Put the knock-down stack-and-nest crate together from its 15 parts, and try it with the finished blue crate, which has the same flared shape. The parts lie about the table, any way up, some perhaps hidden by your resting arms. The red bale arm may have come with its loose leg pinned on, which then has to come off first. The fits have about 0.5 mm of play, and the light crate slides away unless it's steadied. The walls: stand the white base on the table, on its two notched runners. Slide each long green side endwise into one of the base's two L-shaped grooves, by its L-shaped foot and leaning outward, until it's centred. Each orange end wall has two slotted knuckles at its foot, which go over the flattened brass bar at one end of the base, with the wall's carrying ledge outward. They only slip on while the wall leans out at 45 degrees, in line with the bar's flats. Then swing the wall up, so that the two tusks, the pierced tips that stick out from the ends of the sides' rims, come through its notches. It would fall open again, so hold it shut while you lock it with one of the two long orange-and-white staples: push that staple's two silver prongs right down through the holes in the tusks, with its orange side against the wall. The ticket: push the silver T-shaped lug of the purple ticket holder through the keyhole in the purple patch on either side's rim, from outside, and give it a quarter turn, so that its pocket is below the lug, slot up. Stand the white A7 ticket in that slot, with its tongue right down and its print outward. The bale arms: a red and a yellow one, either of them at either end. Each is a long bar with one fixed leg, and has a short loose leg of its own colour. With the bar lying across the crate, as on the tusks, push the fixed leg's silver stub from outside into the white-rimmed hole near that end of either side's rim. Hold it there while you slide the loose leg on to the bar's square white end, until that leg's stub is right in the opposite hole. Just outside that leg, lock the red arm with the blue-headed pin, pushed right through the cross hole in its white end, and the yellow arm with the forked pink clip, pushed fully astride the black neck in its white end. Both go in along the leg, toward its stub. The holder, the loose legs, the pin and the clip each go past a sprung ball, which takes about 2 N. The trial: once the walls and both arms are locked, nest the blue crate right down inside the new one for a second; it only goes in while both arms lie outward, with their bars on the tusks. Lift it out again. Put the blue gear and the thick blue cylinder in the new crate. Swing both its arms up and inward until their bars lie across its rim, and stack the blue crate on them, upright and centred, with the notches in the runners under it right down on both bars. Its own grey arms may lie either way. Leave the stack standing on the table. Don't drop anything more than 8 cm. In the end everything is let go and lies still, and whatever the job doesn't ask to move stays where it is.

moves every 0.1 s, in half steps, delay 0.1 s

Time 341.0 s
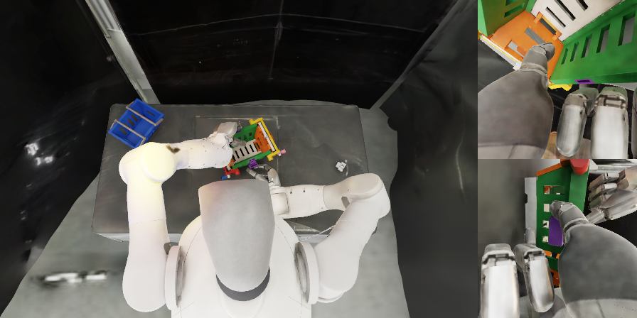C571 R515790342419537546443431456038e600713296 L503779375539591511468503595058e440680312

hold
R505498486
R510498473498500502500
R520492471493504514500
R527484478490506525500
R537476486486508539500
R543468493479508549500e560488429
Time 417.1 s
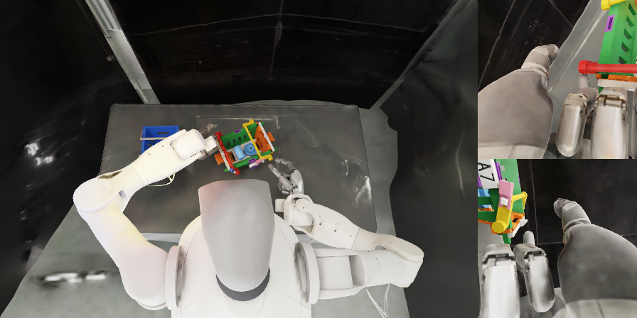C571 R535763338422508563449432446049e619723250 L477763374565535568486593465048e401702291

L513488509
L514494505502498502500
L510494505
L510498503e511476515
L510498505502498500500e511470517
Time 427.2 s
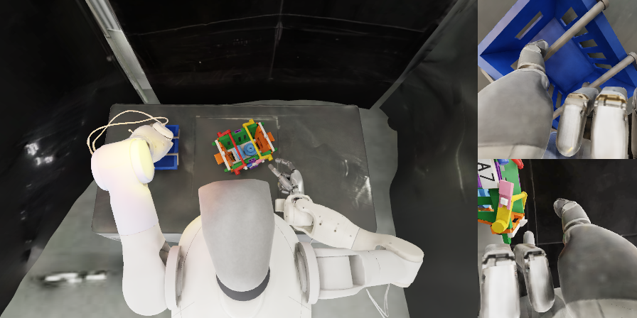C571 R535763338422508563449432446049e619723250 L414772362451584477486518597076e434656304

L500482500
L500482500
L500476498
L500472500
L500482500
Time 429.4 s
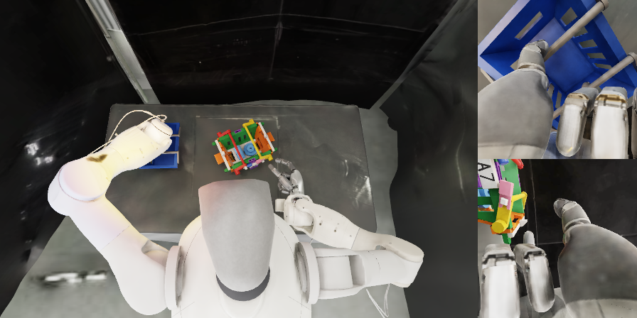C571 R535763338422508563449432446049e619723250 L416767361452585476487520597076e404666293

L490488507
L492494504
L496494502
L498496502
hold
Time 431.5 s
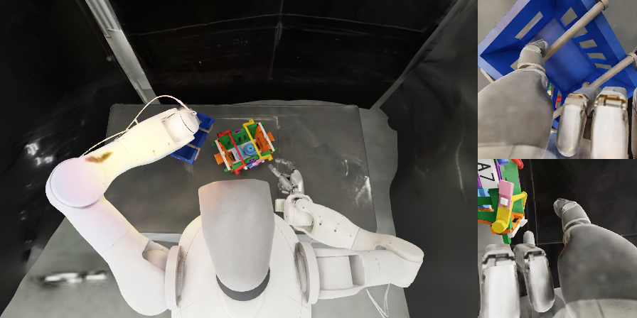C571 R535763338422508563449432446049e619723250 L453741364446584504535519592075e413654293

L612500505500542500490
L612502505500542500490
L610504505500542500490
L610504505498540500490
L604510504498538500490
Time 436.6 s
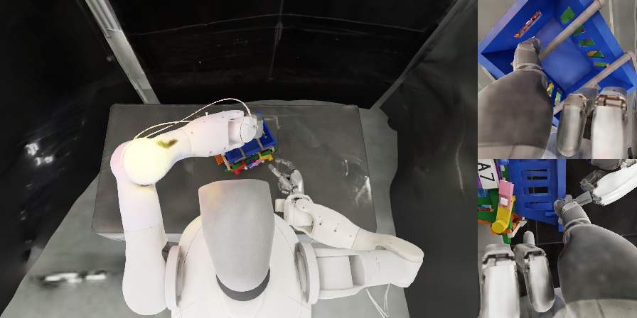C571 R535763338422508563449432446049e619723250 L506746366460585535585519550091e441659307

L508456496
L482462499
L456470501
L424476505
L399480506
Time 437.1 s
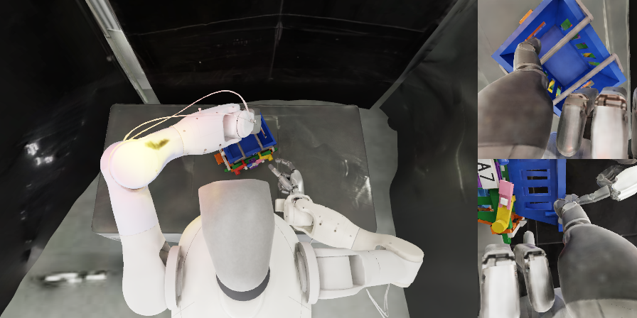C571 R535763338422508563449432446049e619723250 L497737366460585535585519549091e434654303

L387488509
L383494509
L381498507
L381498505
L385502505
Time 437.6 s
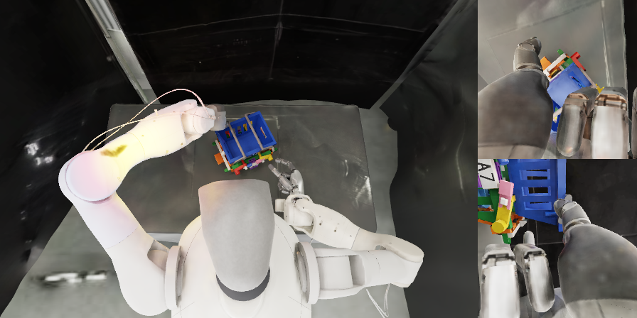C571 R535763338422508563449432446049e619723250 L466736368460585535585519549091e416652294

L391504508
L410522505
L426538504
L434566502
L438588502e495526512
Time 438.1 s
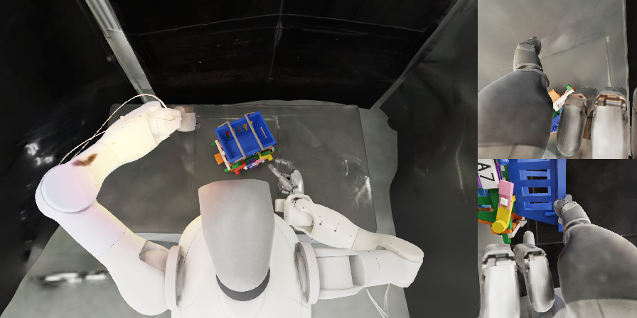C571 R535763338422508563449432446049e619723250 L442744370460585536585519550091e405656289

L450580501e505520516
L462564502
L476544501
L484528499
L490516501
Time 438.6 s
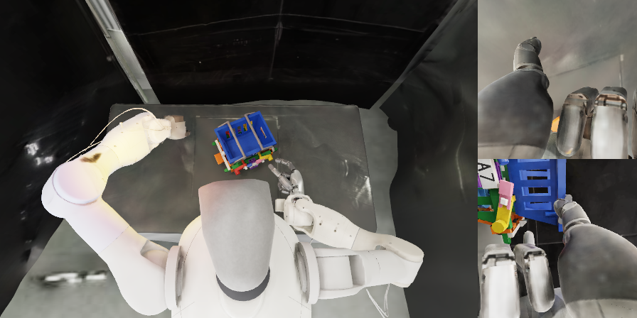C571 R535763338422508563449432446049e619723250 L433760371460585535585519550091e405661291

L492512500
L496506500
Le508492502
Le508492502
hold
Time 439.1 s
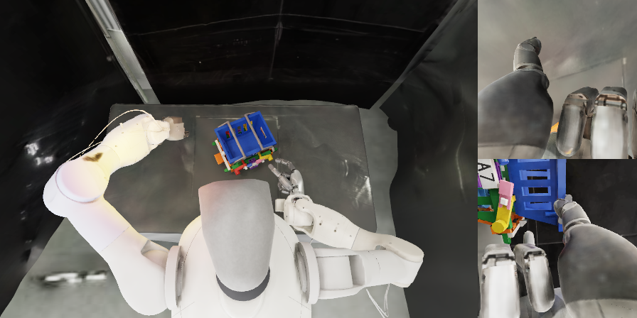C571 R535763338422508563449432446049e619723250 L432761370460585535585519550091e405662292

hold
hold
hold
hold
hold
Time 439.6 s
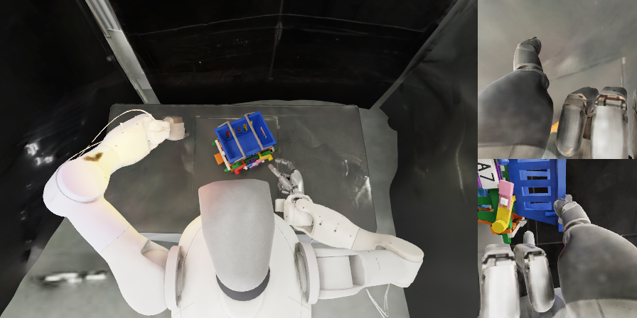C571 R535763338422508563449432446049e619723250 L432761370460585535585519550091e405662292

hold
hold
hold
hold
hold
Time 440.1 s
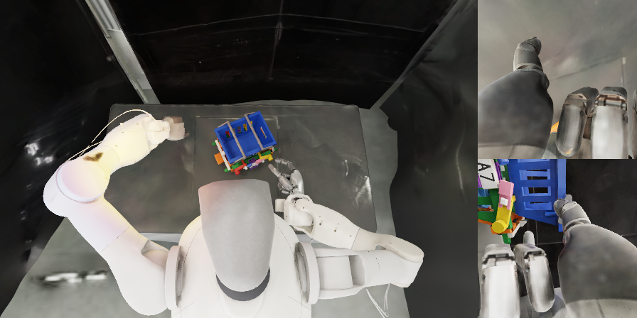C571 R535763338422508563449432446049e619723250 L432761370460585535585519550091e406662292

hold
hold
hold
hold
hold
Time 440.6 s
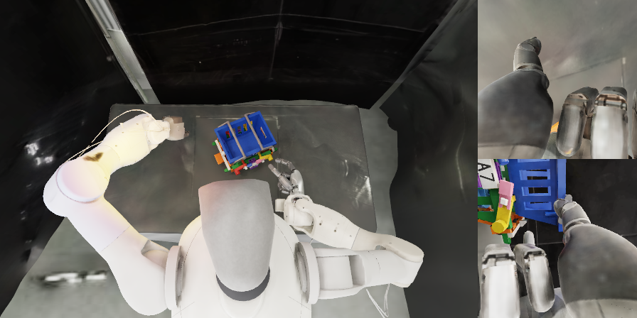C571 R535763338422508563449432446049e619723250 L432761370460585535585519550091e406662292

done
